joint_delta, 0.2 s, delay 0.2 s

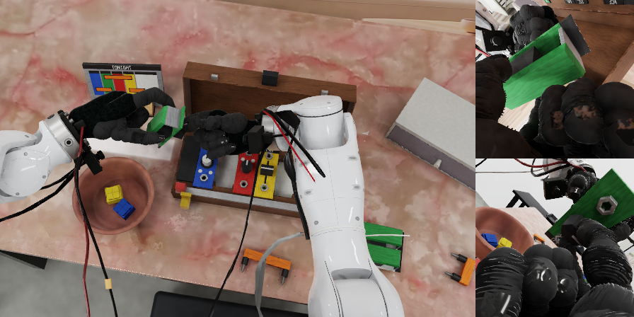R joints -61 -99 82 -57 -13 44 71, 434 131 209, -6 88 48, 2 -48 88, 16, tips 17 -131 195, 10 -161 195, 8 -122 129, 21 -120 123, 31 -118 111. L joints -5 -29 57 -97 -19 -35 43, 425 158 226, -12 -98 -15, 99 -11 -8, 46, tips -16 114 192, -14 175 195, -1 122 126, 9 123 120, 18 125 101. Camera 85 -24 957, 38 6 -93, 15 -99 0

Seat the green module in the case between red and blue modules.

R500501500500500499500491i500500500r500500500 L480533513546500434463506t498498500i499502501l500500500
